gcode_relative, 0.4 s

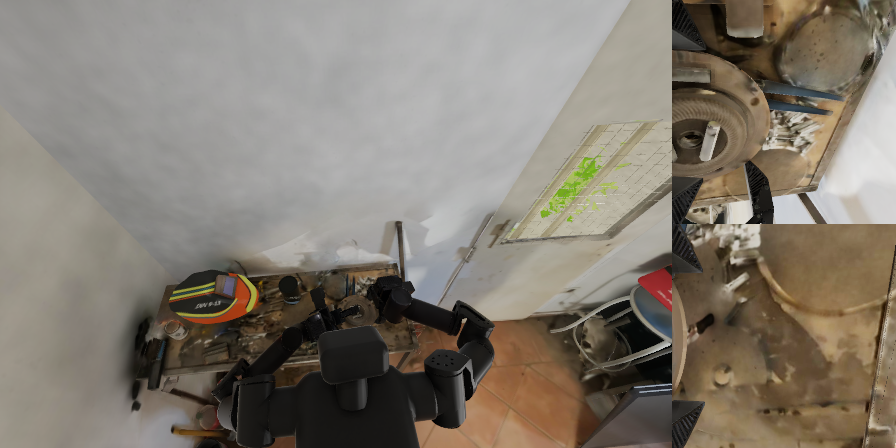R 377 -146 40, -4 21 -98, -99 -15 1, 103. L 373 -39 83, 45 -50 -74, 1 -83 56, 103. Camera -84 25 1250, 63 -4 -78, -9 -100 -3

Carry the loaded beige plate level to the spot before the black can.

T1 G91 G1 X-10.1 Y53.9 Z0.8 A1.3 B0.1 C0.9 S103.0
T2 G91 G1 X-8.1 Y55.5 Z-1.5 A0.1 B2.6 C3.6 S103.0
